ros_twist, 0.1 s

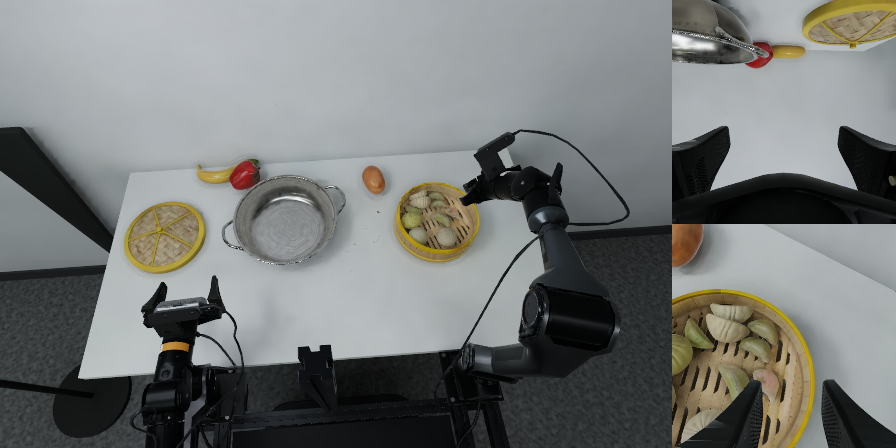R 388 -344 204, 61 10 -79, 41 -89 20, 32. L 183 303 191, 97 6 -22, -6 100 -1, 100. Camera -97 1 914, 49 -2 -87, -6 -100 -2

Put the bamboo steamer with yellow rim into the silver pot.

right_twist: {linear: {x: 0.132, y: -0.041, z: -0.165}, angular: {x: 0.19, y: 0.32, z: 0.41}}
right_gripper: {position: 0.032}
left_twist: {linear: {x: 0.000, y: 0.000, z: 0.000}, angular: {x: 0.00, y: 0.00, z: 0.00}}
left_gripper: {position: 0.100}
